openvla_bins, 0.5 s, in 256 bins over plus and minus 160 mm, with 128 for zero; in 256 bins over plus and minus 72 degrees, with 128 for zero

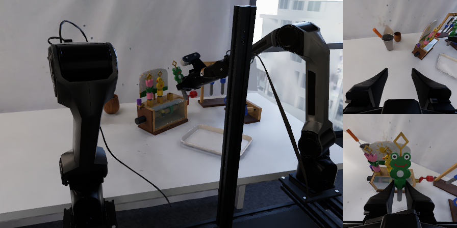R 42 -109 1110, -58 18 79, 72 -34 61, 24. L -247 -67 888, -1 29 96, 100 -1 2, 60. Camera 528, 0 -92 -40

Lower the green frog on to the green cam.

101 107 162 144 116 150 0 128 128 128 128 128 128 154
